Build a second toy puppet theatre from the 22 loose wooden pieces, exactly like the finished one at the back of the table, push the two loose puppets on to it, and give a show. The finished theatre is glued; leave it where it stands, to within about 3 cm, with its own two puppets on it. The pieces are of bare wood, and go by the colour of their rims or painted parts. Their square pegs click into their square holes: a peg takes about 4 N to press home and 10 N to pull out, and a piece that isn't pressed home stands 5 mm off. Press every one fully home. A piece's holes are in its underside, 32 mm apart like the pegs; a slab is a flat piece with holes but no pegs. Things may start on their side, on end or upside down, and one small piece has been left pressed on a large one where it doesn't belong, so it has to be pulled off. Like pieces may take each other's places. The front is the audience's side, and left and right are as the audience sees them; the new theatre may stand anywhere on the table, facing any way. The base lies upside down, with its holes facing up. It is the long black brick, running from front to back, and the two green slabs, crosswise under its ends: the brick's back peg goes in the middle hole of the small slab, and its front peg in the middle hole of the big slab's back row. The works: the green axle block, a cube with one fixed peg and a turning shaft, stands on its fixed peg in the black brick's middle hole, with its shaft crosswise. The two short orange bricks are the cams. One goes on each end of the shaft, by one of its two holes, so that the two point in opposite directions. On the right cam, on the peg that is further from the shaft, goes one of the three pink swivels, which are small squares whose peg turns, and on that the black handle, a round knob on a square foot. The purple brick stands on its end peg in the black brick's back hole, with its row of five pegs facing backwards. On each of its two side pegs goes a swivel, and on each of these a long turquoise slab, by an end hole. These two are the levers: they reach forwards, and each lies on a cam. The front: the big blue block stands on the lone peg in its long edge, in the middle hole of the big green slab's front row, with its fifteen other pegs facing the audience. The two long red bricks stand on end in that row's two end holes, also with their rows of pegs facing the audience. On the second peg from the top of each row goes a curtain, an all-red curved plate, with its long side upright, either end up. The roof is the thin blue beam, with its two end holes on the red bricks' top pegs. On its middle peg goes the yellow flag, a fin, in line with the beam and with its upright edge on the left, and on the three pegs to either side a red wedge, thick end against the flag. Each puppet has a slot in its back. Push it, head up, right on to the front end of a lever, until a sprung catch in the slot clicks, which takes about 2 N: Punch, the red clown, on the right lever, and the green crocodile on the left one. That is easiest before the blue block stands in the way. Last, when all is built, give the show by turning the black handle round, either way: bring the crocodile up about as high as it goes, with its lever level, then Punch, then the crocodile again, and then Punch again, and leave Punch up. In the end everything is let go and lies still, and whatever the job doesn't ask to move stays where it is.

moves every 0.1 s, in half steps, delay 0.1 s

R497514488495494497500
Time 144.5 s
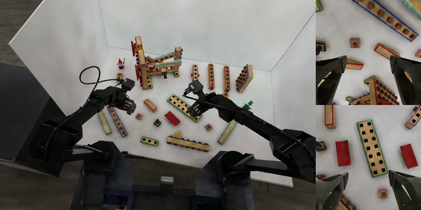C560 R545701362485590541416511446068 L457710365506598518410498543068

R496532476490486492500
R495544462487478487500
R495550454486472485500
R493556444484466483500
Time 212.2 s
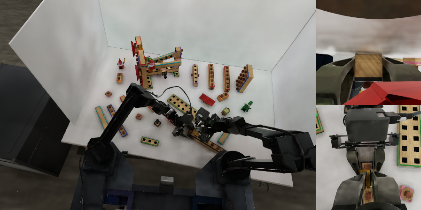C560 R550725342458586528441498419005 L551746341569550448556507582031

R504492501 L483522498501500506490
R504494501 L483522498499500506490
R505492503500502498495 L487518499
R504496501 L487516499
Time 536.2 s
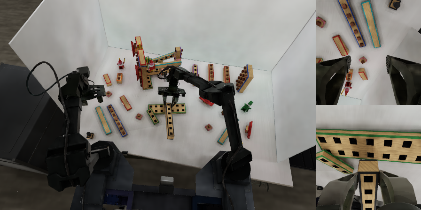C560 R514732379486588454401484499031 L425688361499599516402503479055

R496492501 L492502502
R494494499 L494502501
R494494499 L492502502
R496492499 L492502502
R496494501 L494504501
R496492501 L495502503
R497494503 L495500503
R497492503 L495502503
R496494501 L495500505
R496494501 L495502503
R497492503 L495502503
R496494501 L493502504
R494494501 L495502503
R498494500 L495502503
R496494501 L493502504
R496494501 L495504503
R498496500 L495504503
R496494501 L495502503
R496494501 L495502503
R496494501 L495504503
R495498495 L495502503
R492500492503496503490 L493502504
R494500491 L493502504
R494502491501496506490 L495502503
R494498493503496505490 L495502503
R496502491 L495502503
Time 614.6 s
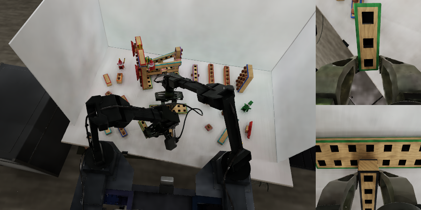C560 R514737378501597475400500495031 L488722334447585503571543556031

L517482476
L516482474499504502490
L515484478
L522492487499506494490
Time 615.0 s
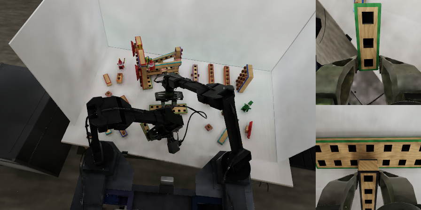C560 R514737378501597475400500495031 L490719330446584502571545554031

L527498492499506488490
L530500495499506486490
L532500495498508484490
L536500494500510482490
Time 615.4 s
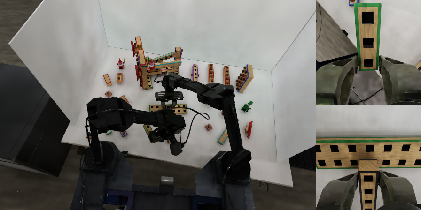C560 R514737378501597475400500495031 L494720328450587502574541552031

L533500492500510484490
L536496496500510482490
L538496495500510482490
L540494497501508479490
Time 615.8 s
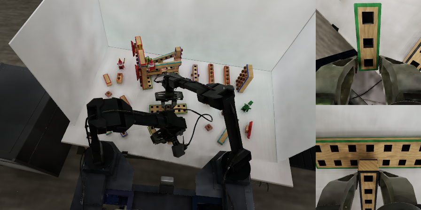C560 R514737378501597475400500495031 L500721327458591503580535549031

L540496495501508479490
L540496497501510479490
L530494497501508485490
L530494497501506485490
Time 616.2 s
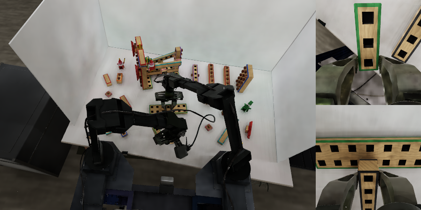C560 R514737378501597475400500495031 L505722326467594504585527546031

L536492496500508482490
L540492497499508480490
L540490497501508479490
L542490496501508479490
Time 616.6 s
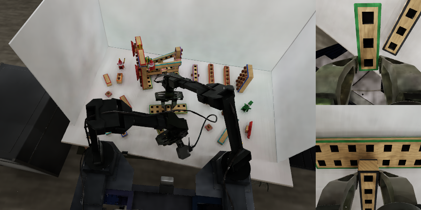C560 R514737378501597475400500495031 L510723325475597504588520544031

L536488498502508483490
L532490497500506484490
L536488498502508483490
L542488496502508481490
